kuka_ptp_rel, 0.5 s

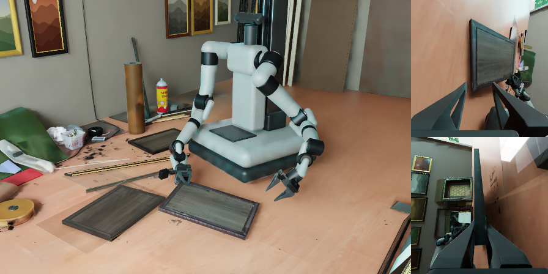R joints -3 -2 -18 -54 47 38 -42, 425 122 69, 31 94 -17, 6 -19 -98, 17. L joints 38 29 59 -103 57 76 -37, 227 453 111, 69 -34 -64, 42 -53 74, 50. Camera 1256 1504 883, -52 -78 -34, -83 56 0

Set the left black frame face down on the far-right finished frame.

R: PTP_REL {A1 0.51, A2 1.80, A3 -0.14, A4 -1.78, A5 0.85, A6 0.12, A7 -3.27}
R: GRIP(0.0)
L: GRIP(50.1)
